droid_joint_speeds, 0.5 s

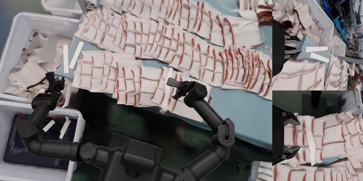R joints -91 -38 97 -92 -32 47 57, 512 -129 131, 0 26 -96, 100 0 0, 79. L joints 97 77 65 -93 100 7 11, 359 676 69, 64 30 -71, 42 -91 0, 24. Camera 151 39 1454, 21 6 -98, 31 -95 0

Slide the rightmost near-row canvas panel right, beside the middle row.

[0.12, 0.03, 0.04, 0.10, 0.06, -0.16, -0.06, 0.25, 0.00, 0.00, 0.00, 0.00, 0.00, 0.00, 0.00, 0.78]
